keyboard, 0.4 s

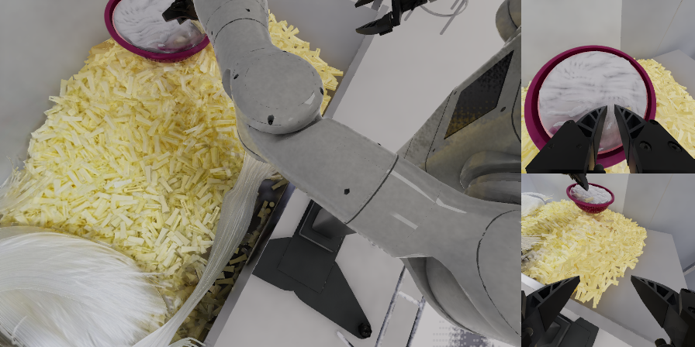R 290 567 640, -81 58 8, 8 -2 100, 89. L -198 508 578, -51 75 43, 72 10 68, 22. Camera 768, 0 96 29, 100 0 0

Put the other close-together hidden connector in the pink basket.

L> d53 f6 s56 k4 e3 l3 z7
